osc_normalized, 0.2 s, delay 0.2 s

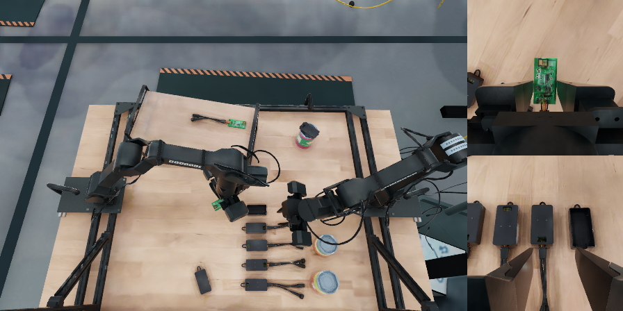R -83 -122 107, -1 64 -77, 100 2 0, 33. L -29 61 93, -14 11 -98, 87 49 -7, 29. Camera -301 31 1027, 42 0 -91, 1 -100 1

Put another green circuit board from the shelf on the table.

[0.000, 0.000, 0.000, 0.000, 0.000, 0.000, 0.19, 0.000, -0.001, -0.103, 0.032, -0.001, -0.005, 1.00]
